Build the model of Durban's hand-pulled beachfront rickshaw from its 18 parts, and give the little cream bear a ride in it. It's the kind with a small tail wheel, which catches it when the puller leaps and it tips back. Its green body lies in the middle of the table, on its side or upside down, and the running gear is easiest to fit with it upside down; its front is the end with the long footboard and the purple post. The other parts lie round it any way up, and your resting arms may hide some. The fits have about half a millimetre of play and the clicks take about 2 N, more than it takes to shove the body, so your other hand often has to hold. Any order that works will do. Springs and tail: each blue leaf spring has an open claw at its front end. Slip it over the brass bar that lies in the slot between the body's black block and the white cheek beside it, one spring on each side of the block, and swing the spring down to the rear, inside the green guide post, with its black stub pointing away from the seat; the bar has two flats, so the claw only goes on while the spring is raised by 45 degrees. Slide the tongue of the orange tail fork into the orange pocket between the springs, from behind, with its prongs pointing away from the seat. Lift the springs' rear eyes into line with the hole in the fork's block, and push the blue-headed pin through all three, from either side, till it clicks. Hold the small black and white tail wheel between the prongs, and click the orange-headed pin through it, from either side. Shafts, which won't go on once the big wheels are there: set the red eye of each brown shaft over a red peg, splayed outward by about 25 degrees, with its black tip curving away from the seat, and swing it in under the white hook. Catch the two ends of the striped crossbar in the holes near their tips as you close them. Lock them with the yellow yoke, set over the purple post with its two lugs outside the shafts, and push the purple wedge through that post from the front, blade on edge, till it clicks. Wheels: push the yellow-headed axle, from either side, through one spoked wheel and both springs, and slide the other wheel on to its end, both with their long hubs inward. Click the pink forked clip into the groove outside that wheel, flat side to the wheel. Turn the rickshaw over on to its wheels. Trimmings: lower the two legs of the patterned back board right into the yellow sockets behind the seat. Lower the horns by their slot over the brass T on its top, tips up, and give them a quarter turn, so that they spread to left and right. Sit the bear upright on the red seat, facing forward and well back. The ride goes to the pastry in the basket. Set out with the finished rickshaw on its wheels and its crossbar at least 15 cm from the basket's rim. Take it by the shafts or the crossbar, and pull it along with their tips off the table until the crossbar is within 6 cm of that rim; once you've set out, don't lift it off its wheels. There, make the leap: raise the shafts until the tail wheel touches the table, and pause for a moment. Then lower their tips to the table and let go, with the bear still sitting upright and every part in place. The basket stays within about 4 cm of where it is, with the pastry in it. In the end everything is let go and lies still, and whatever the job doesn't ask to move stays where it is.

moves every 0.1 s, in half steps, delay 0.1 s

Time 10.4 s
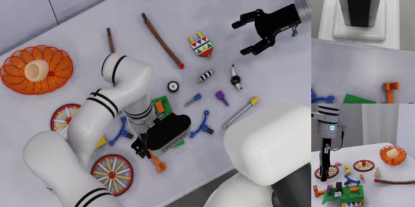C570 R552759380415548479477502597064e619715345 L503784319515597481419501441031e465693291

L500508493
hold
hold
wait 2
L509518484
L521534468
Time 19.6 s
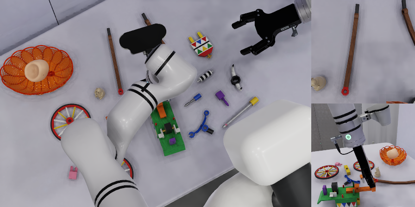C570 R552759380415548479477502597064e619715345 L502785363491596526595500531021e479699297

hold
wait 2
R491518483514494487500 L502498501501500498514
R483536465527486474500 L502498501501500498510
R471556442538476462500 L501490498500500500508
R469568434544470452500 L503482495
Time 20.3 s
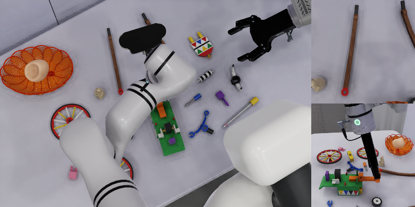C570 R550764376424562481470492595064e617719340 L502784363492596527595500530029e478698297

R463570428544462447460 L502466492
R464570431542460448460 L500456488
R464566435537456448470 L494462471502502485500
R465564433534454446489e437492526 L488474454504504470500
R466554443526456451500e433480540 L471480426503502455500
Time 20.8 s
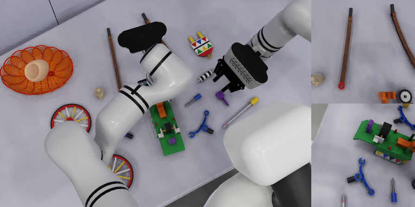C570 R543782359468594490433485573024e605725333 L504776358500596528596492527030e471696292

R471544455520460458500 L471474411504504445500
R479532469514472469500 L466474404502502441500
R479524469509478477500 L466474404502502441500
R490512485505488487500e472478528 L476476414501502447500
R494502494502496497500e496476535 L479478425498500452500
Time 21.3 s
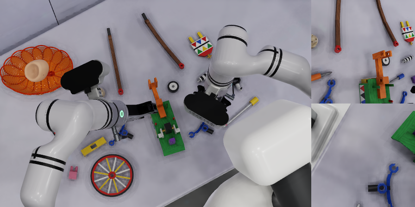C570 R537792349499600499414500552023e589721339 L499768337546584530583448518030e452701262

R500498507 L488482445498500464500
R501500503 L492486458499500474500
R498500499 L497492477499502486500
Re502492513 L498498492
Re502492513
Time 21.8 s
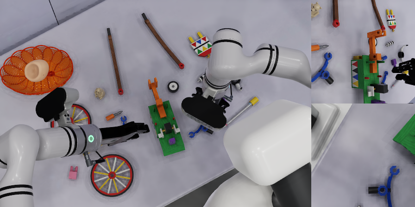C570 R537792349500600499414500551023e589718343 L496765327565571528569430517030e451703251

hold
hold
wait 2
R501522498
R502544501
R503544499
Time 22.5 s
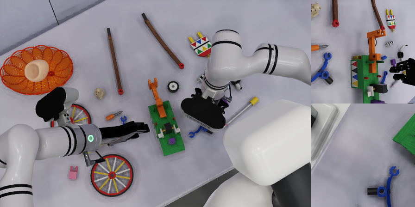C570 R537795349500600500414500551023e589717344 L496765327565571528569430517030e451703251

R500532496e503492511
R499516497e502486520
R500504504
hold
hold
